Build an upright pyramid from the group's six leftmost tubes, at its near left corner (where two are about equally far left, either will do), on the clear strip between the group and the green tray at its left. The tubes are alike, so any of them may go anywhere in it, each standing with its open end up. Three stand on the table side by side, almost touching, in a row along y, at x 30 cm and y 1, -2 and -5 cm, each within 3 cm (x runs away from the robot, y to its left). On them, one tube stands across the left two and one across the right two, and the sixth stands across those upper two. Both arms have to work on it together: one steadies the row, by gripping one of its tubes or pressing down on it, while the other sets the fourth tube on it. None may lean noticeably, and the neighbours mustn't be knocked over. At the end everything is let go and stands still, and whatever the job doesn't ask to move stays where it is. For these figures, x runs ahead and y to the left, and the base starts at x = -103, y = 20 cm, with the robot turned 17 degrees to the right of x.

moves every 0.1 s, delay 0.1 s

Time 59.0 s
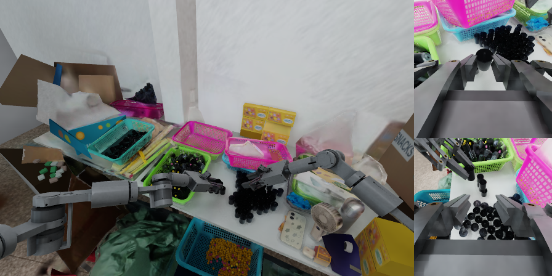C538 R542680397441573535551500586045e641626308 L511690404558566548563500423027e397614323 E500537

L498505521
L498508513
L500505506
L500503503
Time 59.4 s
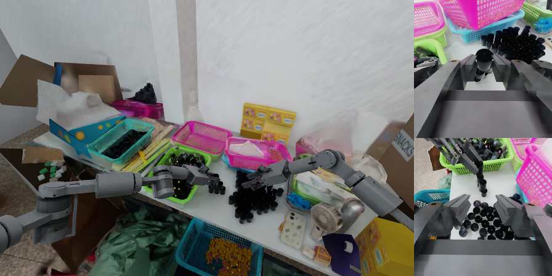C538 R542680397441573535551500586045e641626308 L509692412558566548564500423027e400610326 E500537

hold
hold
hold
L502504501
L502508502
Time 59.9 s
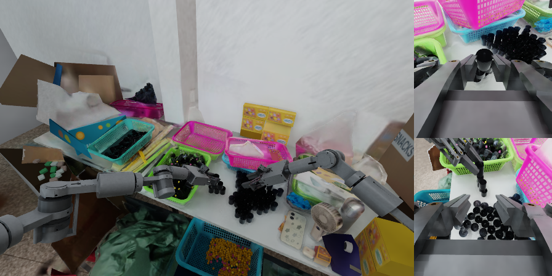C538 R542680397441573535551500586045e641626308 L510692413558566548564500423027e402610326 E500537

L502509501
L502509500
L501507500
L501504500
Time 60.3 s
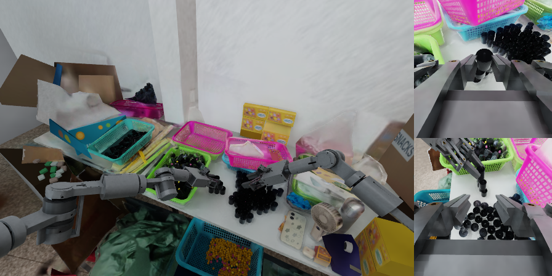C538 R542680397441573535551500586045e641626308 L510696413558566548564500423027e405610325 E500537

hold
hold
hold
hold
L500501500500500500521
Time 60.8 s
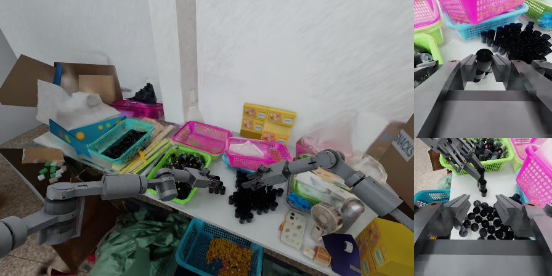C538 R542680397441573535551500586045e641626308 L510697413558566548564500423027e406610325 E500537

L500500500500500500521
L500500500500500500516
hold
L498495498
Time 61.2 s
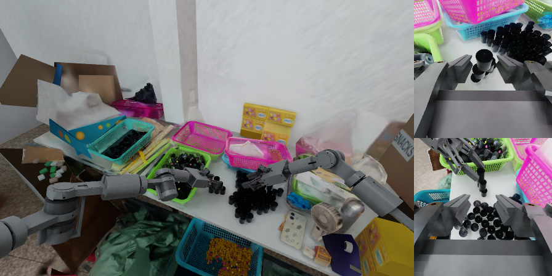C538 R542680397441573535551500586045e641626308 L510697413558566548564500423046e405610325 E500537

L495491496
L488482492
L482474488
L475476484
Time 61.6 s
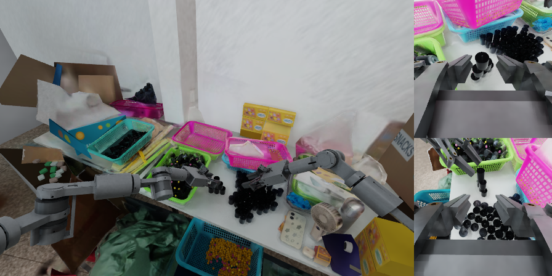C538 R542680397441573535551500586045e641626308 L508690410559565548563500422046e397611326 E500537

L471480479
L473487482
L478491486
L487494490
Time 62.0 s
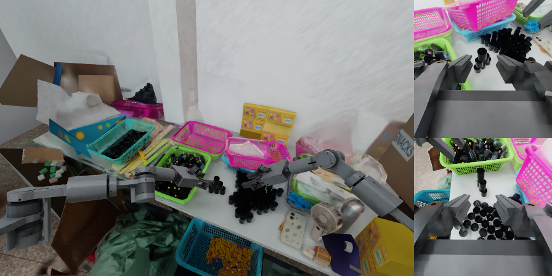C538 R542680397441573535551500586045e641626308 L498682402559565548563500422046e380613324 E500537

L491497495
L496498497
hold
hold
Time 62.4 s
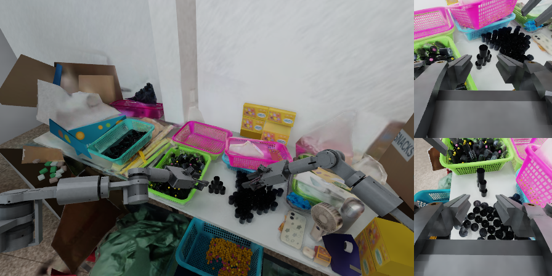C538 R542680397441573535551500586045e641626308 L494681399559565548563500422046e376613323 E500537

hold
hold
hold
hold
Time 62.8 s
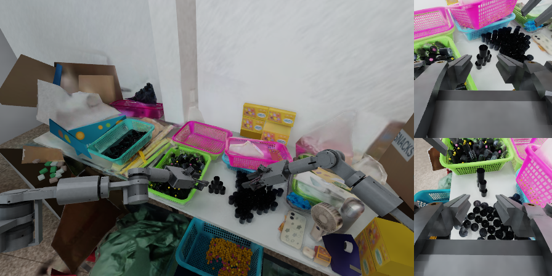C538 R542680397441573535551500586045e641626308 L494681399559565548563500423046e376613323 E500537

hold
hold
hold
hold
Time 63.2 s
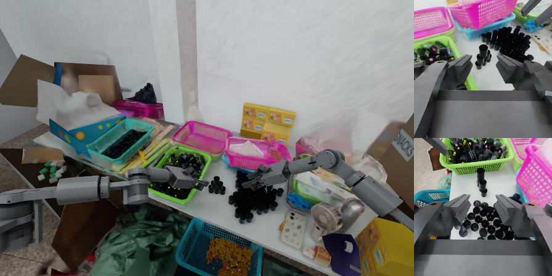C538 R542680397441573535551500586045e641626308 L494681399559565548563500423046e376613323 E500537

hold
hold
hold
hold
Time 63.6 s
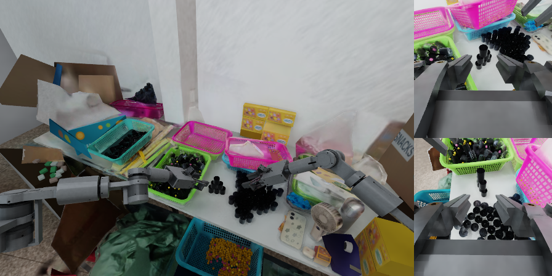C538 R542680397441573535551500586045e641626308 L494681399559565548563500423046e376613323 E500537

done
